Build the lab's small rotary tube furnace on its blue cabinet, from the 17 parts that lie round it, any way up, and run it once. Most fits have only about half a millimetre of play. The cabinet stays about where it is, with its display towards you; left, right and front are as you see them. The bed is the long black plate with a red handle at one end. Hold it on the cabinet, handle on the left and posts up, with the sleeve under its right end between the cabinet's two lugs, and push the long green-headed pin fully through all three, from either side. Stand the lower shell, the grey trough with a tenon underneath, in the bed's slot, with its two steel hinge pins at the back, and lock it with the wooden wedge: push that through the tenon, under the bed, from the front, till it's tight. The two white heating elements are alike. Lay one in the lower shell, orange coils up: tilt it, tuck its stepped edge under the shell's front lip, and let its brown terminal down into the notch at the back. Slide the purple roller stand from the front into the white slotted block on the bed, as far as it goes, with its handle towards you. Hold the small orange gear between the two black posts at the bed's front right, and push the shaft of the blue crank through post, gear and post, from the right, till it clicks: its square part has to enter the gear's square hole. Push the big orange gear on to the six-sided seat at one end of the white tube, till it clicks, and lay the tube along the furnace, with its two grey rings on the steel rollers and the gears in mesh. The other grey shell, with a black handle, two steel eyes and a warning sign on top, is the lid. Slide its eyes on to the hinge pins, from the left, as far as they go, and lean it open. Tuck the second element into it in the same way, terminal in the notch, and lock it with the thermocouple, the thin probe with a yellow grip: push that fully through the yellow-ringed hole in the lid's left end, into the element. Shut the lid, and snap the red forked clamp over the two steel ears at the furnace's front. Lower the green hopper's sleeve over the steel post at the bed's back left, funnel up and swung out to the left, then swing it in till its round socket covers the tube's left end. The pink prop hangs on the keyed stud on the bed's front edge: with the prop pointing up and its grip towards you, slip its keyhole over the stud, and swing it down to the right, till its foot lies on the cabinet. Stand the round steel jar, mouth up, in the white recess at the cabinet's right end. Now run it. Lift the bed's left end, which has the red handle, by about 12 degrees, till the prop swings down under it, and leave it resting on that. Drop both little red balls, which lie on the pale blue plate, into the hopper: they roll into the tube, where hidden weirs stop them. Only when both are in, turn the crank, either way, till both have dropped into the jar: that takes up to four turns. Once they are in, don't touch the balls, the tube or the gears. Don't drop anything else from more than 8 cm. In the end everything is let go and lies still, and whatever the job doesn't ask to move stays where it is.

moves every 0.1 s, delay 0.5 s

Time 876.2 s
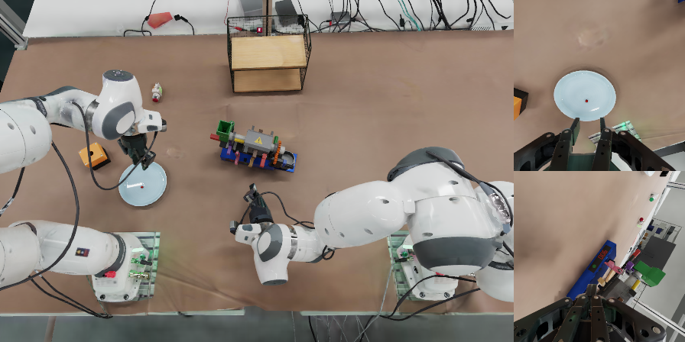C570 R492742324481540590449418525000e576620277 L395727337482593467588500452033e381589270

L493523500499496500500
L494521501499496501500
L494518501499496501500
L495515502499496501500
